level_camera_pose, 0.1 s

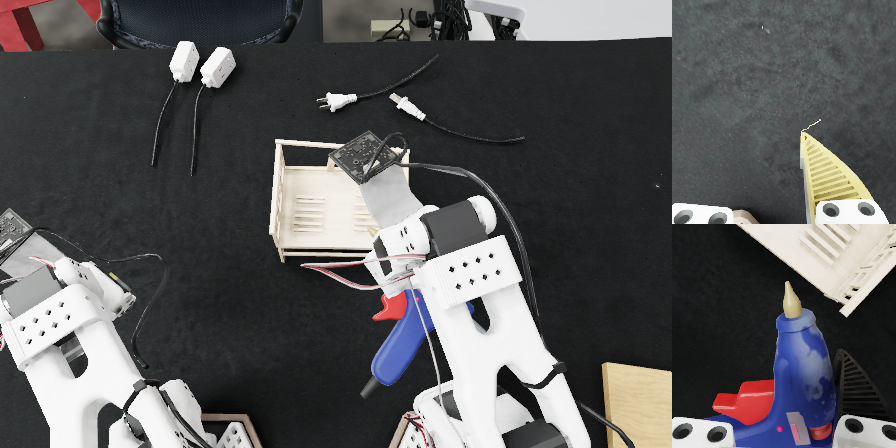R 64 422 162, -7 98 20, 82 -5 56, 31. L -204 466 133, -12 98 16, 61 -5 79, 11. Camera 545, 0 90 43, 100 0 0
R516606290493598520582495556031 L449617283488598516561495579011

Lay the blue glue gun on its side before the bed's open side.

R505614286488598518567495574000 L449617283488598516561495579012
